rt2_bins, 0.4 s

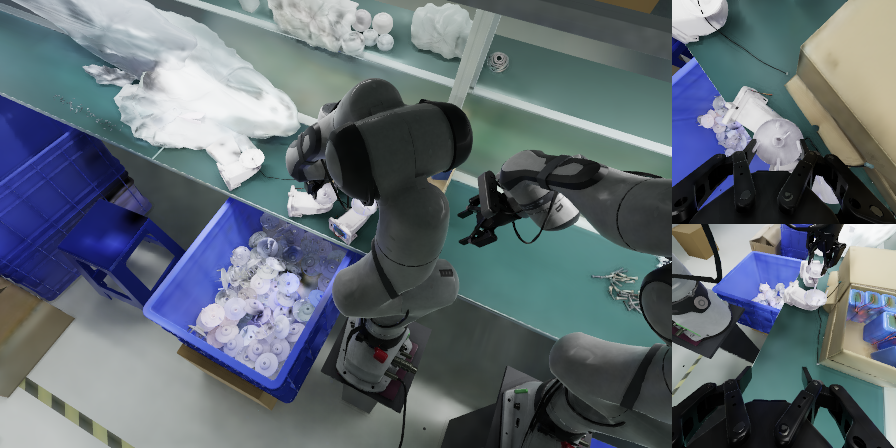R 321 131 577, -19 52 -83, 94 35 0, 80. L 308 549 504, -2 10 -99, 82 -56 -7, 72. Camera -329 188 1528, 46 23 -86, 45 -89 0

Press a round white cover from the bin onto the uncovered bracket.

0 128 128 128 128 128 128 25 128 128 125 128 128 128 165
